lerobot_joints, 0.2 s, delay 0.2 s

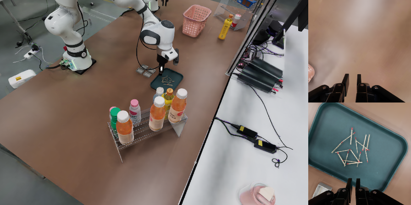R joints 9 25 6 -118 -3 141 -8, 564 -362 83, -3 2 -100, 43 -90 -3, 10. L joints -58 -9 4 -129 0 125 2, 320 124 292, 4 -7 -100, -80 -60 1, 18. Camera 888 -1139 884, -24 54 -81, 87 49 6
{"right_j1.pos": 8.7, "right_j2.pos": 24.5, "right_j3.pos": 6.3, "right_j4.pos": -118.3, "right_j5.pos": -2.7, "right_j6.pos": 141.4, "right_j7.pos": -8.1, "right_grip.pos": 11, "left_j1.pos": -57.9, "left_j2.pos": -9.1, "left_j3.pos": 4.4, "left_j4.pos": -129.4, "left_j5.pos": 0.1, "left_j6.pos": 124.6, "left_j7.pos": 1.9, "left_grip.pos": 21}

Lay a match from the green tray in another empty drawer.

{"right_j1.pos": 7.5, "right_j2.pos": 35.2, "right_j3.pos": 5.9, "right_j4.pos": -109.4, "right_j5.pos": -6.5, "right_j6.pos": 144.1, "right_j7.pos": -16.6, "right_grip.pos": 11, "left_j1.pos": -57.9, "left_j2.pos": -9.1, "left_j3.pos": 4.4, "left_j4.pos": -129.4, "left_j5.pos": 0.1, "left_j6.pos": 124.6, "left_j7.pos": 1.9, "left_grip.pos": 20}
